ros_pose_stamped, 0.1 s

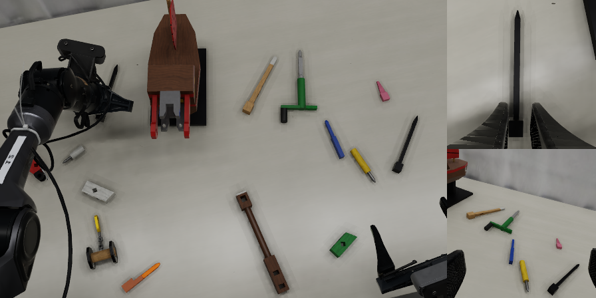R 179 -273 186, 96 14 -24, 20 -95 23, 100. L 503 197 51, 34 -12 -93, -35 -94 -1, 18. Camera 76 18 904, 33 -4 -94, -13 -99 0
right_pose: {position: {x: 0.1790, y: -0.2729, z: 0.1862}, orientation: {x: 0.771, y: 0.151, z: 0.618, w: 0.027}}
right_gripper: {position: 0.0998}
left_pose: {position: {x: 0.5034, y: 0.1972, z: 0.0508}, orientation: {x: 0.968, y: -0.176, z: 0.179, w: 0.030}}
left_gripper: {position: 0.0184}

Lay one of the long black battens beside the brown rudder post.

right_pose: {position: {x: 0.1790, y: -0.2729, z: 0.1863}, orientation: {x: 0.771, y: 0.151, z: 0.618, w: 0.027}}
left_pose: {position: {x: 0.5081, y: 0.1984, z: 0.0540}, orientation: {x: 0.966, y: -0.170, z: 0.193, w: 0.032}}
left_gripper: {position: 0.0179}
